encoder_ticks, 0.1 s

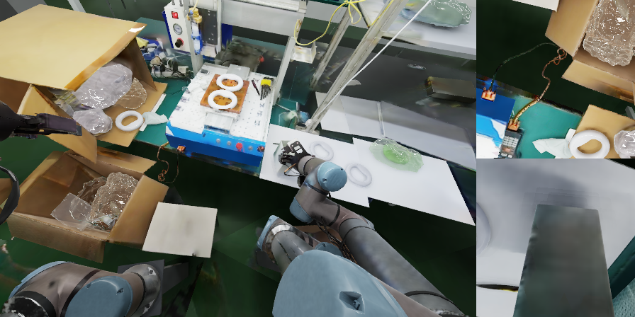R joints 53 -108 158 -178 -68 -26, 419 -331 134, 68 -5 -73, 7 100 0, 60. L joints 71 -127 112 -102 -82 -16, 368 358 424, 49 -2 -87, 1 100 -2, 88. Camera 73 -1 760, 48 -13 -87, -13 -99 8
2649,820,3848,27,1273,1758,60,2860,598,3319,889,1114,1866,88

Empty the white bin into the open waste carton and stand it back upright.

2648,829,3851,16,1276,1755,21,2860,598,3319,889,1114,1866,88
